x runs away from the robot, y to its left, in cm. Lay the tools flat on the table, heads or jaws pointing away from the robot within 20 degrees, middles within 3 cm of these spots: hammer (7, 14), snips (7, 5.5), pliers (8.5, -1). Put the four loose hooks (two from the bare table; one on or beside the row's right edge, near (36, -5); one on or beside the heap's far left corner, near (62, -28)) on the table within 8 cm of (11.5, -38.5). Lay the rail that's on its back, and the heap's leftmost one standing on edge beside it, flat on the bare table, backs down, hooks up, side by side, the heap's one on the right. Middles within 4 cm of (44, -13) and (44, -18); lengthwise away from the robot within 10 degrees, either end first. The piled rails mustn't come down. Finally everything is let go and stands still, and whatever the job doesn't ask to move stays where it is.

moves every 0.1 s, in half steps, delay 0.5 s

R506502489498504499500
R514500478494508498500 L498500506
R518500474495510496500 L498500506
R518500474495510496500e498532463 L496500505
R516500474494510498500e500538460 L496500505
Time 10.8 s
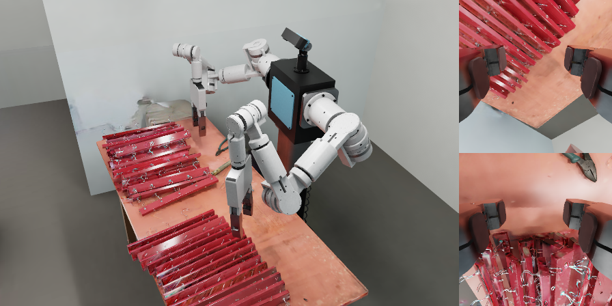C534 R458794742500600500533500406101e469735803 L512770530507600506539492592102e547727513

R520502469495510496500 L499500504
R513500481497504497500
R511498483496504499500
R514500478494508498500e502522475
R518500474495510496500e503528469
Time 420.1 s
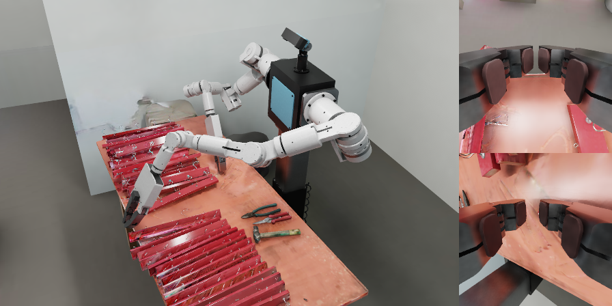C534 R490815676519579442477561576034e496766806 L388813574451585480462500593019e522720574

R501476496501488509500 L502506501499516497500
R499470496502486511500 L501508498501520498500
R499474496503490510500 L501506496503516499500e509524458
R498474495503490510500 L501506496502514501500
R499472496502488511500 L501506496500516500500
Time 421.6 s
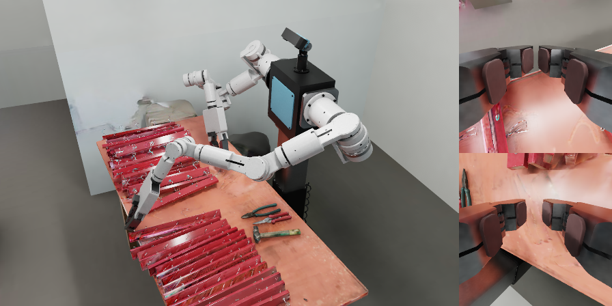C534 R490803674516586451451550571036e480759791 L389815574449586496493501600019e525727559

R491480478502486511505e480490444 L503502492501502498500
R492480476502486511500e485492441 L503502492
R497484478502490507500 L502502494500502500500
R494484481501490509500 L501502496
R490484481502488511500 L501500492
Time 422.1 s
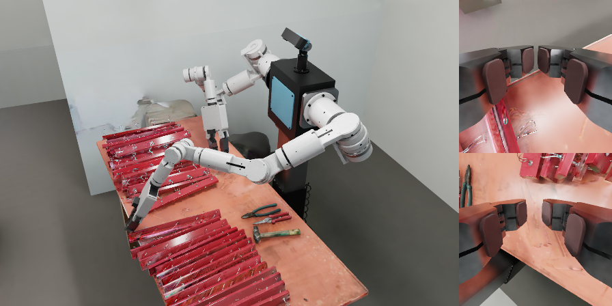C534 R489797671514588454440544566035e473754783 L390817573450587501503500600020e525727555

R489482477502486511500e492490446 L503500492
R489482477502486511500e496496441 L503500492
R497484480500490506500 L502500494
R492488482501490509500 L500500494
R486488480502488511500 L500500494
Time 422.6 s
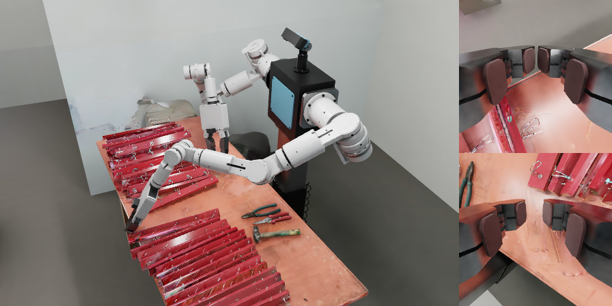C534 R487793666510590457429537560038e468750771 L390817571450587502505501600018e525727554

R485486477502486511500e499492449 L500500494
R484488479502486511500e505498444 L501500492
R496490482502492507500 L501500496
R490496486502494505500 L501500496
R480496484502492507500 L501500496
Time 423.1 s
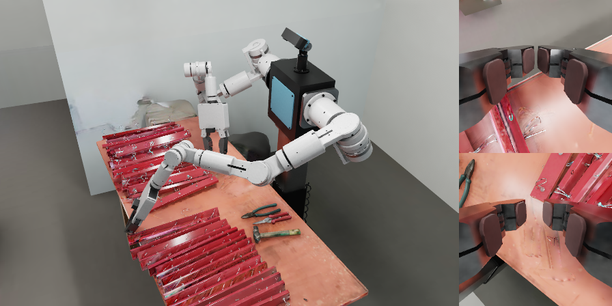C534 R484790661506591460420528552038e466747760 L390817570450587502505500600020e526727552

R476496483504492508500e507500462 L500500494
R479494482503492510500e512504455 L499500496
R485492477502492507500 L501500496
R481496482504492508500 L502500494
R485496488502494505500
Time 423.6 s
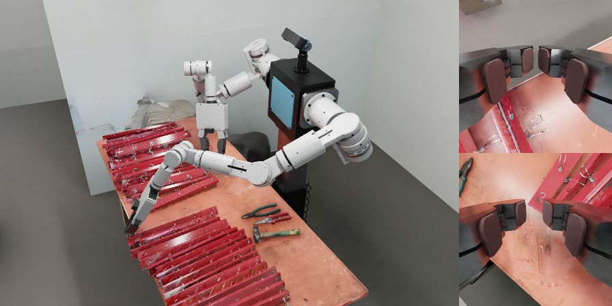C534 R480788657502593463413520545038e466745751 L390817569450586502505500600019e526727551

R484498490501494504505e514510473 L501500498
R479500488502494507500e517514470 L501502498
R483502483502494507500 L499500496
R478502484502492507500 L500500494
R475502487504492508500 L502500494
